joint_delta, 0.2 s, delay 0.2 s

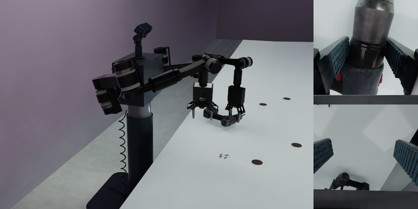R joints 19 56 -79 118 91 132, 450 -136 190, -4 32 -95, -99 -11 1, 81. L joints -6 68 -54 87 -95 80, 573 254 47, 0 0 -100, 92 -39 0, 49. Torso joints 81. Base. Camera 758 -1742 853, -31 89 -34, 95 33 0

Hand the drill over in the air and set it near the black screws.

R500500500500500500503 L460509452471472246458 B500500500
